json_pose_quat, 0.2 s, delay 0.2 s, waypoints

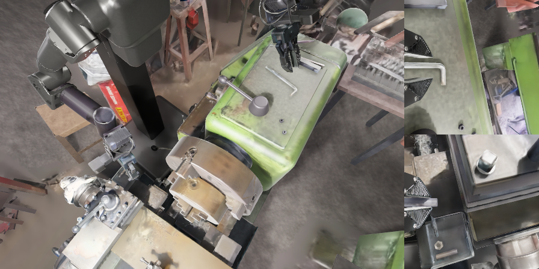R 226 -390 -225, 18 -20 -96, -97 10 -21, 13. L 504 289 100, 57 -7 -82, -12 -99 0, 31. Camera 661 -423 833, -28 33 -90, 76 65 0
{"right": {"position": [0.226, -0.390, -0.225], "rotation": [0.004, -0.658, 0.741, -0.136], "gripper": 0.013}, "left": {"position": [0.504, 0.289, 0.100], "rotation": [0.020, 0.952, -0.059, 0.301], "gripper": 0.031}}

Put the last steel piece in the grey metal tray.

{"right": {"position": [0.184, -0.411, -0.269], "rotation": [-0.047, -0.663, 0.741, -0.094], "gripper": 0.000}, "left": {"position": [0.504, 0.290, 0.100], "rotation": [0.020, 0.952, -0.061, 0.299], "gripper": 0.032}}
